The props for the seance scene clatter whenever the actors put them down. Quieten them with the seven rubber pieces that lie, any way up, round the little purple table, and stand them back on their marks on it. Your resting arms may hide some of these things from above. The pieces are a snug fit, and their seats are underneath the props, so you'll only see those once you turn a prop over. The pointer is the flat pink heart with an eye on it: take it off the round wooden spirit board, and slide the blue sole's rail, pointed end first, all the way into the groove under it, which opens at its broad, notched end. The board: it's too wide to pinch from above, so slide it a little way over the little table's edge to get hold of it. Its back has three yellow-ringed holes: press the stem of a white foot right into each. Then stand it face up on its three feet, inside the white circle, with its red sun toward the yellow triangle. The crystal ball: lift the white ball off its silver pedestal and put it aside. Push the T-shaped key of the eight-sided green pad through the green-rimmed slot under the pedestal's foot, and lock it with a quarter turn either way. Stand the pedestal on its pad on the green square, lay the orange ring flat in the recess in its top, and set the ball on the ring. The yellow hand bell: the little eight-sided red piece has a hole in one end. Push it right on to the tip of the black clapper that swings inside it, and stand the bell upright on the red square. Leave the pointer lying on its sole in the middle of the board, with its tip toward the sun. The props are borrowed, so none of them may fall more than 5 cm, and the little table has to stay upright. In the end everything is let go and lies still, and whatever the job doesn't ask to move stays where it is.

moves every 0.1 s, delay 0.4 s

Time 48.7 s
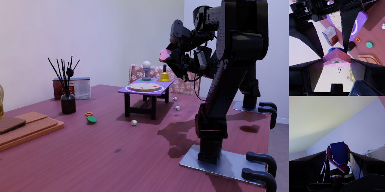C514 R518519478419469450512575435049 L518518477437547562485570431051

R466587554521518466488 L497526460478499503490
R450610555528522451487 L499539466478500504490
R451617551529521445492 L501554471475501505490
R458613552529521445485 L504566486473504506490
R465615555529521444488 L503567499474505507490
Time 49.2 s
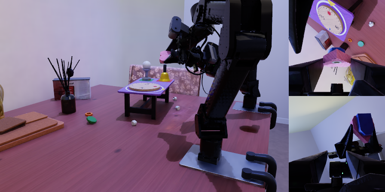C514 R532506482434452442505574433038 L518520469440558555485559421052

R469618556530520443477 L504568509477506506490
R472619557530520442482 L505566513479507506490
R474621560530520440495 L504563512481509504490
R477623563531521438500 L502561510483511503490
R487627566531520436500 L502552506488509502490
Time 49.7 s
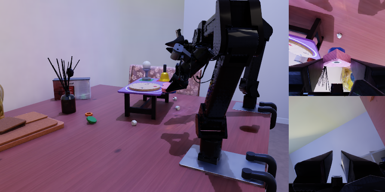C514 R519511499415491448520586453012 L520549463438572532476521405052

R499629568531519435500 L501544502493506501490
R515632562528515439500 L500528500497503501490
R528633555525512444500 L500518500
R536621543519509453500 L500509499
R539607535515507460500 L502507495
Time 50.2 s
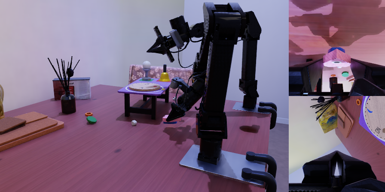C514 R500519515413540469548583472000 L523579467439577519462492408052

R539593530512506464500 L503507494497500497490
R539588529512506465500 L503507494497500497490
R540586528512506466500 L503507494497500497490
R540585528511506466500 L503507494497500497490
R540585528511505466500 L503507494497500497490
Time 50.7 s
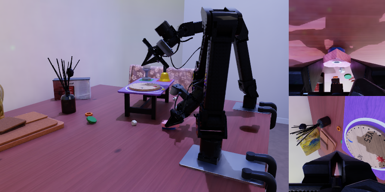C514 R495534524424563484565573479000 L522584468436574521461492408051

R540584528511505466500 L503506495497500497490
R538570522509505469500 L503506495498500497490
R534548514506503476500 L503506495498500497490
R529533508504502481500 L503506495498500497490
R525526505502501484500 L503506495498500497490
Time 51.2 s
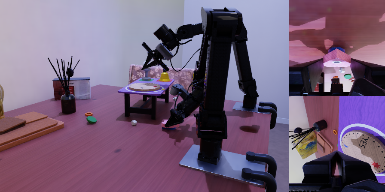C514 R496542527428569487570569480000 L522584468436574521461492408051

R522521503501501487500 L503506495497500497490
R518515502501500490500 L503506495497500497490
R514510501501500492500 L503505495498500497490
R510506501500500495500 L503505495498500497490
R508506500500500495500 L503506495497500497490
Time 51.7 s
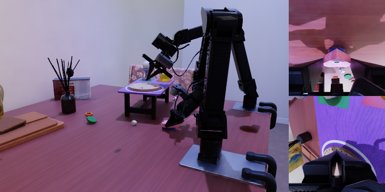C514 R502553531440580494579558481000 L522584468436574521461492408051

R506505500500500496500 L503506495497501497490
R505505500 L503505496498501497490
R503504500 L503505496498501497490
R503504499 L503505496497501497490
R503504500 L503505496497500497490
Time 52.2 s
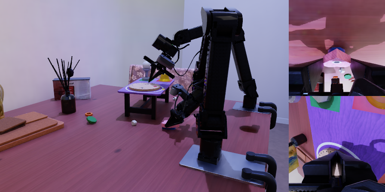C514 R504554531444583495582554482000 L522584468436574521461492408051

R503504500 L503505496497500497490
R502503500 L503505495498500497490
R502503499 L503505495498500497490
R502503500 L503505496498500497490
R502503500 L503505495497501497490
R501502499 L503505495498501497490
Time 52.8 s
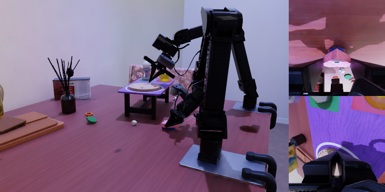C514 R505554531444583495582554482000 L522584468437574521461492408051

R501502499 L503506496497501498490
R501502500 L503506495497500498490
R501502500 L503505496497500498490
R501502500 L503505495497501497490
R501502499 L503505495497501497490
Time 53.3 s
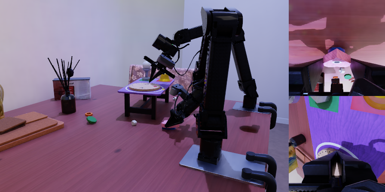C514 R505554531445583495582554482000 L522584468437574521461493408051

R501502500 L503505495497501497490
R501502500 L503505495497501497490
L503506495497501497490
L503506495497501497490
L503505495497501497490
R501504503499500502500 L502503497497500498490
R501506506499499504500 L501501498497500498490
R499506502 L501501498498500498515
R498506498 L501502498498501498515
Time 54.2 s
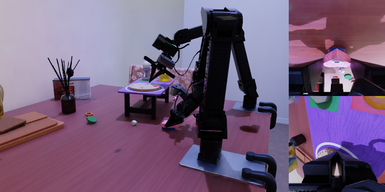C514 R505555531445583495582554482000 L522584468437574521461493408051

R496506491 L500501498498501499512
R494505486 L495495501501500503500
R492505483 L496495502501499503500
R492505478 L496495502501499503500
R492505474497498501500 L499489501501499503500
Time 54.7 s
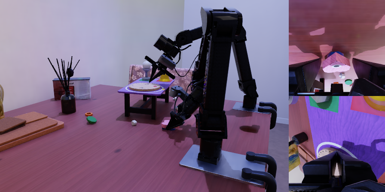C514 R505555531442581493580557482000 L523586467441579519460491409064

R493505470496497501500 L502482500501499503500
R493505469495497500500 L506468500504499501496
R494505469494496500500 L508458500507499498500
R497506475494495499500 L497457506519501489490
R499506479493495499500 L486463512530503481492
